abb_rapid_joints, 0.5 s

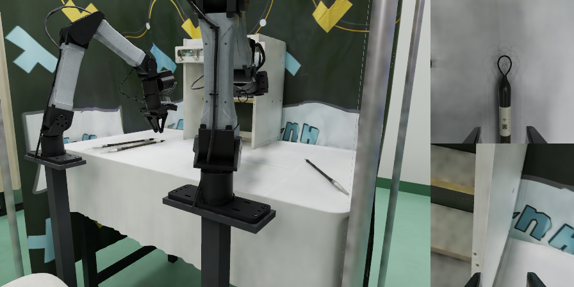R joints 21 86 44 30 7 -6, 438 -155 216, 95 23 -20, 26 -96 13, 24. L joints -11 106 74 -45 -2 -10, 377 234 55, 21 -1 -98, -1 -100 1, 25. Camera -443 -601 237, 81 55 -20, 57 -82 1
T_ROB_R: MoveAbsJ [21.0,86.3,44.2,30.5,7.2,-6.3], vmax, fine, tool0;
T_ROB_R: g_MoveTo 24.4;
T_ROB_L: MoveAbsJ [-10.9,106.5,73.6,-45.4,-1.9,-10.4], vmax, fine, tool0;
T_ROB_L: g_MoveTo 24.6;

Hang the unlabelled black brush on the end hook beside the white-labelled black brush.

T_ROB_R: MoveAbsJ [7.0,87.7,58.4,-9.9,-9.0,-16.9], vmax, fine, tool0;
T_ROB_R: g_MoveTo 24.0;
T_ROB_L: g_MoveTo 24.3;
